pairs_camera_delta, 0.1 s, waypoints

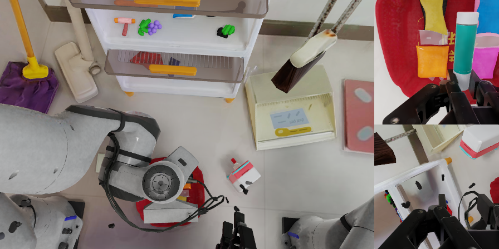R 104 218 687, 13 -68 72, -41 63 66, 48. L -50 161 919, 0 15 99, -100 2 -1, 22. Camera 973, 0 -33 -94

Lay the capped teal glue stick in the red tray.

R: position x=+0 y=+0 z=+0 rotation rx=+0.1 ry=-0.1 rz=+0.5 grip=+1 | L: position x=-2 y=+1 z=+5 rotation rx=+0.1 ry=-0.1 rz=-0.1 grip=-22
